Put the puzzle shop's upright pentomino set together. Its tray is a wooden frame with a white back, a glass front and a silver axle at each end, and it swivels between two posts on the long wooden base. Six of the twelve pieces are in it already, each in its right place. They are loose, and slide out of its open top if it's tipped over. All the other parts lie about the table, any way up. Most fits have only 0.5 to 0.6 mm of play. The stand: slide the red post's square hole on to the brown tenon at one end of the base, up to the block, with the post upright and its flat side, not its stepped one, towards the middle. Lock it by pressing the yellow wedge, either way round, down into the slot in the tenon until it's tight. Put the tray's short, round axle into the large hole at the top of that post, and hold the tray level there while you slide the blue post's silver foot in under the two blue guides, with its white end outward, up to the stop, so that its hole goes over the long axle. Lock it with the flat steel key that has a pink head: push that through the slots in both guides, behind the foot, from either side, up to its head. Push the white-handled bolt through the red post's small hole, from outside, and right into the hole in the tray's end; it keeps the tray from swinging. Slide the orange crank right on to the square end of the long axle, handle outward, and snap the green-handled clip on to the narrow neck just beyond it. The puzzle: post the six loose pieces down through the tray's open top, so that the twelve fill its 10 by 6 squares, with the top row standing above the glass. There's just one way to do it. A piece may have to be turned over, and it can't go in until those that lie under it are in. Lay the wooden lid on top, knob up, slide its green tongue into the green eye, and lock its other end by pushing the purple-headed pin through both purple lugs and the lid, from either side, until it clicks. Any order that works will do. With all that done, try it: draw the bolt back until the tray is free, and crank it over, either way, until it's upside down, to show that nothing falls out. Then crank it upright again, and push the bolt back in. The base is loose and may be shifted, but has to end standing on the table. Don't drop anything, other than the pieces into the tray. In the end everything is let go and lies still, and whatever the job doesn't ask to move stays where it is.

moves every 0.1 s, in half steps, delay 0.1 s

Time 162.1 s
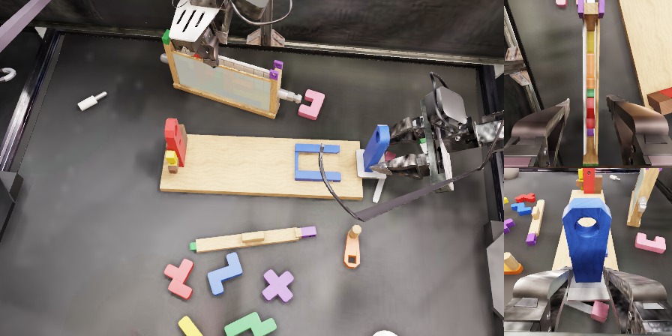C564 R546663332413550503496500400034 L485646372518598495535498594041

L499542490
L499542490
L499544490
L499544490
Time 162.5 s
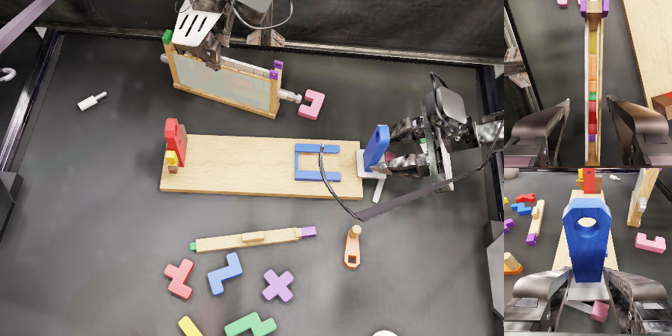C564 R546663332413550503496500400034 L486649372519598495534498594041

L499544488
L499542488
L499540486496502504500
L499534486
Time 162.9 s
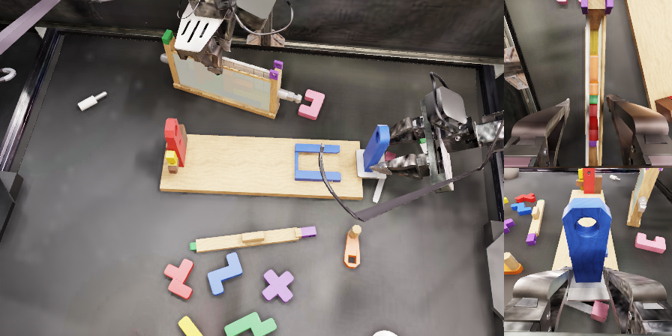C564 R546663332413550503496500400034 L486652373519598495534498594041

L499530486496502504500
L497528488497502506500
L497526486497502506500
L497526486497502506500
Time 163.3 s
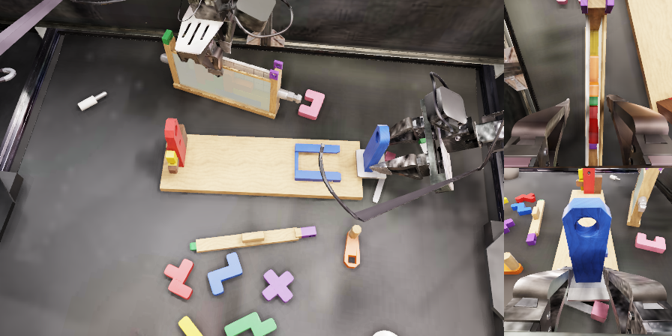C564 R546663332413550503496500400034 L486653372519598495534498594041

L497524488497502506500
L499516490
L499512490
L499506494
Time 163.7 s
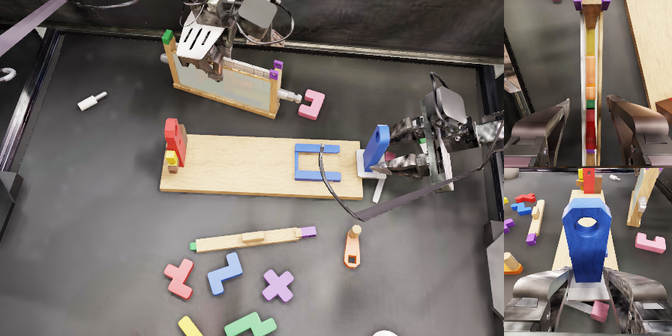C564 R546663332413550503496500400034 L486655371517598494535500594041

L500504498
hold
hold
hold
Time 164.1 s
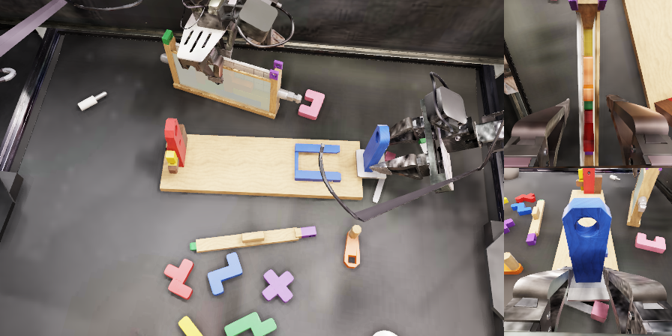C564 R546663332413550503496500400034 L486656371516598494535500594041

L500498502500498498460
L500498500500500498460
L500498502500500498473
L500498500500500500482
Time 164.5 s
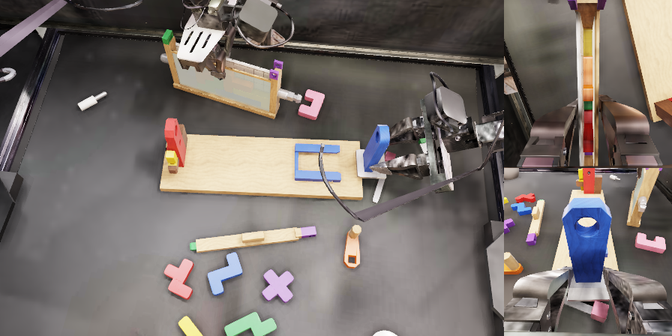C564 R546663332413550503496500400034 L486656371516598494535500594019

L500498502500498500482
L498500500500500500482
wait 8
L500472500
L500448502
L502450502
L511454507504500496490
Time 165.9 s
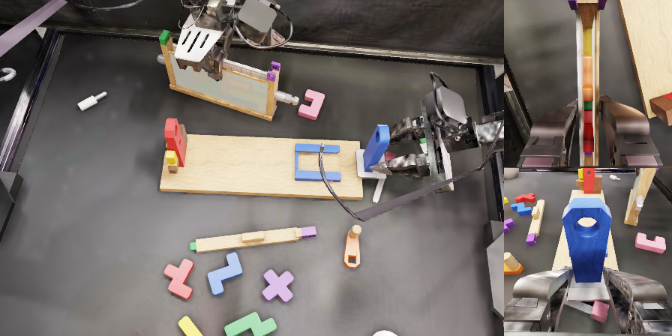C564 R547663332413550503496500400034 L484655369513599491536503593019

L513460511505498494490
L513464511505498492490
L513466511507500491490
L513468511505500492490
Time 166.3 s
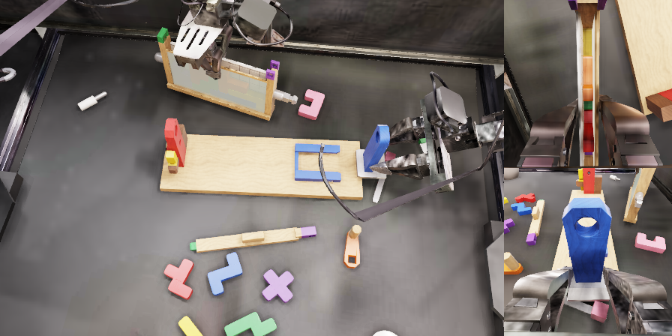C564 R547663332413550503496500400034 L484654369513599491535504594019

L511472509505500494490
L506484505
L504492504
hold
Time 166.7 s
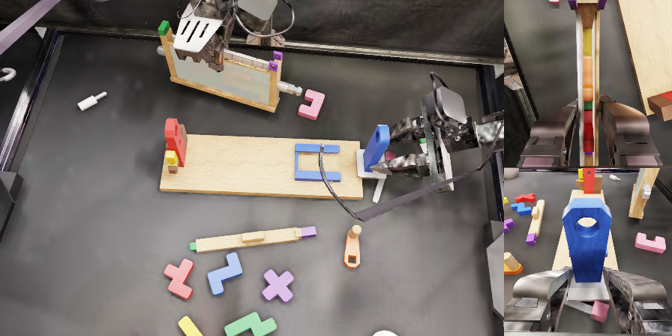C564 R547663332413550503496500400034 L485650371516599493535501594019

hold
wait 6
L509462483500494500490
L517422466500490500490
L531424443500488500490
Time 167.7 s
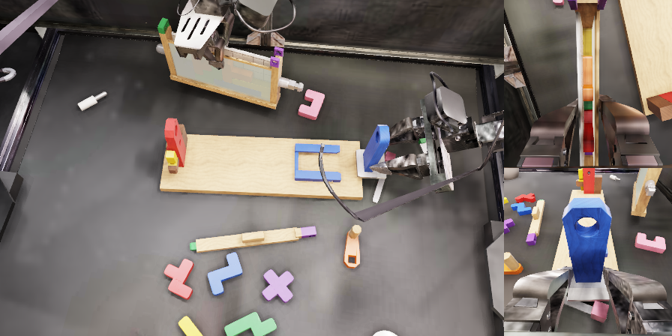C564 R547663332413550503496500400034 L486647370516599494532500595019

L542446424500490500490
L541472422500490500490
L539486422500490500490
L540494424500486500490
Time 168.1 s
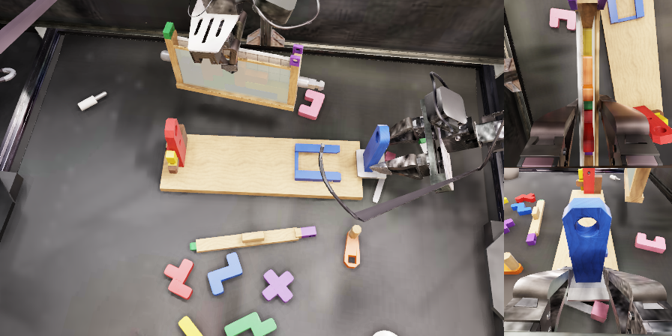C564 R547663332413550503496500400034 L492638359517598496523500597019

L540496428500486500490
L542504426500488500490
L538512430500490502490
L533522443500490502490
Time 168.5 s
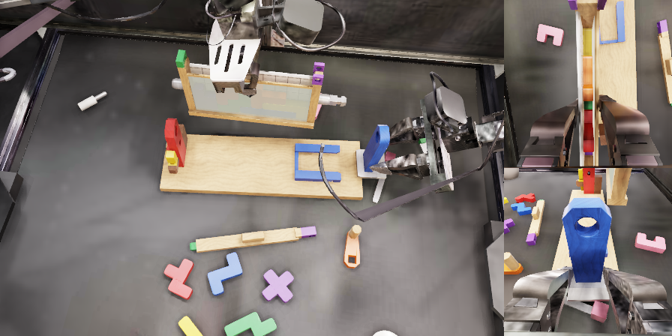C564 R547663332413550503496500400034 L499635347518598497514500599019

L528528451500492504490
L518532472500496504490
L506536479501498506490
L499542486501496506490
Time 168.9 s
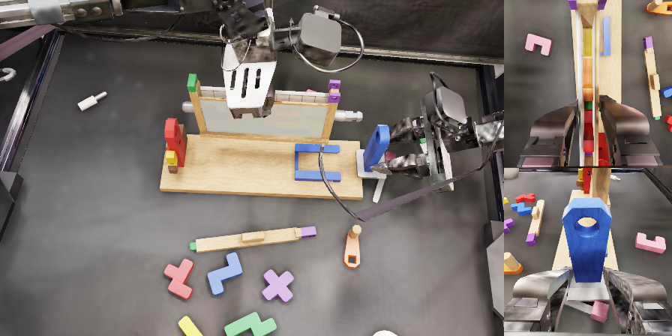C564 R547663332413550503496500400034 L503635339519598498509500600019

L495546484499496506490
L490548481499498506490
L490546483499500506490
L491542485499500506490
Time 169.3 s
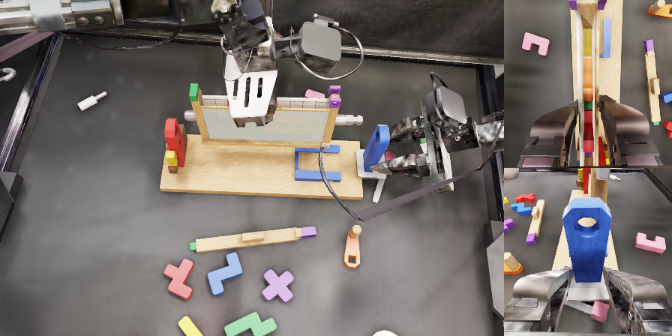C564 R547663332413550503496500400034 L503638338520598499506500600019

L489538485499498506490
L488536483499498506490
L491528487
L491524491
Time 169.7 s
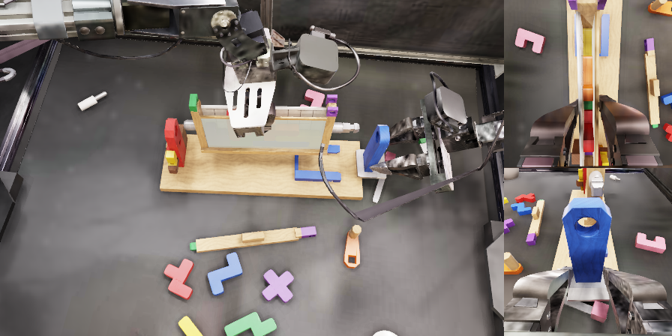C564 R547663332413550503496500400034 L503642336519598499504501600019

L491520493
L493518493
L491518493
L491516493
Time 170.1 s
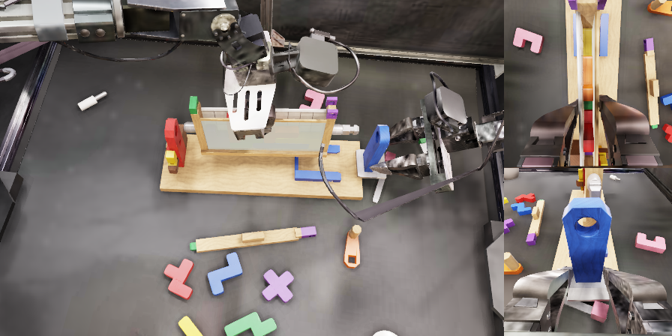C564 R547663332413550503496500400034 L503642336519598498504501600019

L493514493
L498510496
L498506500
L498506502
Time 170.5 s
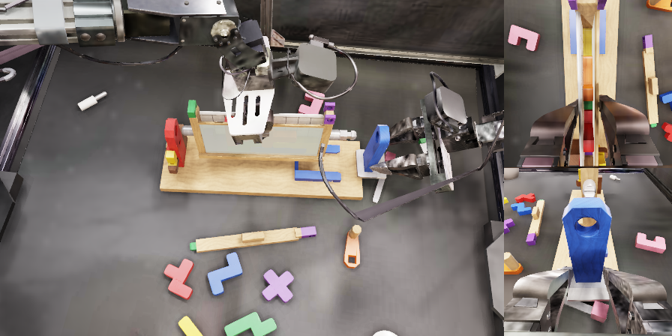C564 R547663332413550503496500400034 L502644335518598498505501600019

L498506502
L500504502
L500506500
L500506500
L500504502
L498504500
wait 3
L494504501
L488504499500500502490
L488500499
L492496501
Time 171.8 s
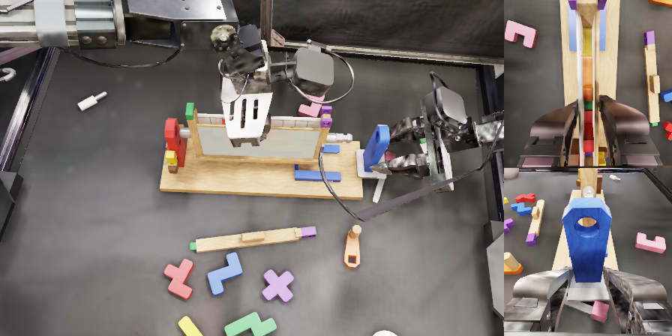C564 R547663332413550503496500400034 L501645335516599498505501600019

L496490500
L498488502
L502486500
L500486500
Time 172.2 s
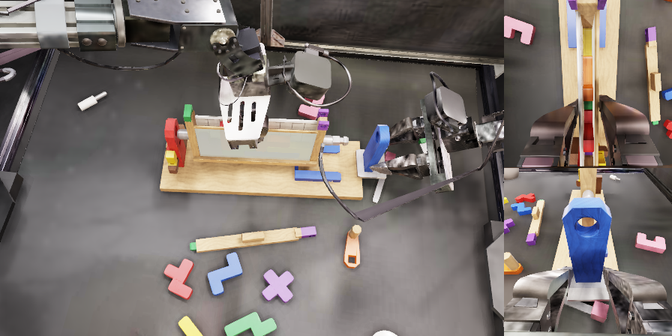C564 R547663332413550503496500400034 L500646335515599498505501600019

L500488502
L500490502
L500494502
hold
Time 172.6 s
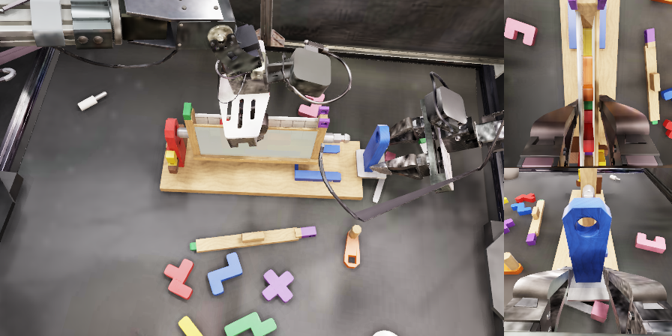C564 R547663332413550503496500400034 L500645335516599498505501600019

hold
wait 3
L502496498
L498498500498502500490
hold
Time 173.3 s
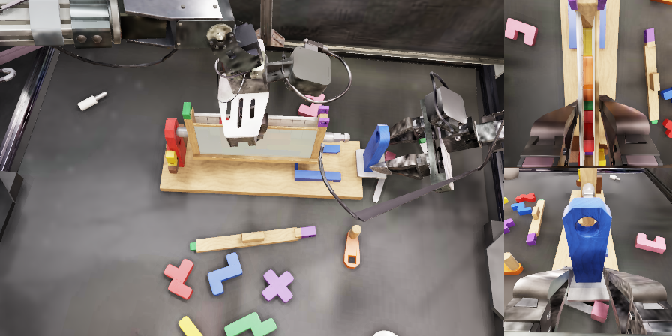C564 R547663332413550503496500400034 L500645335516599498505501600019

hold
hold
hold
hold
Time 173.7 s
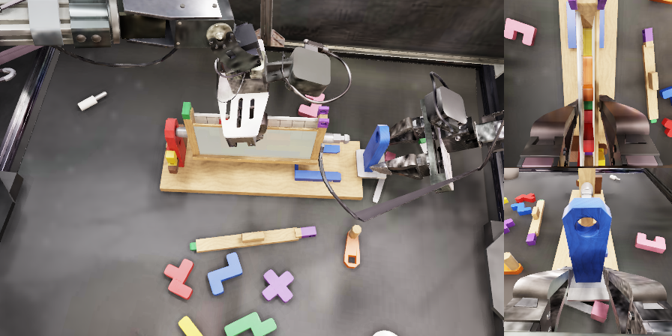C564 R547663332413550503496500400034 L500644334516599498506502600019

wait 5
L498498500
L494500501
L492500501
L490504501
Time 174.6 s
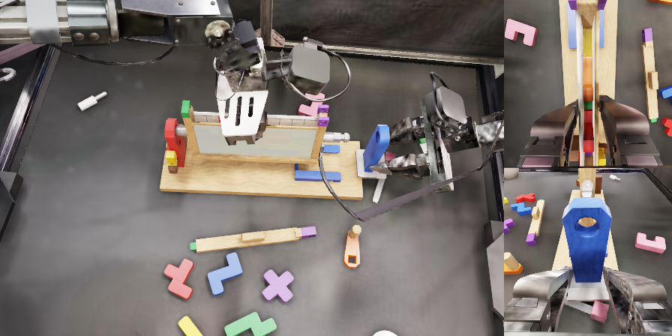C564 R547663332413550503496500400034 L499644335517599497506502600019

L486506499
L480508502
L482506502
L482506504
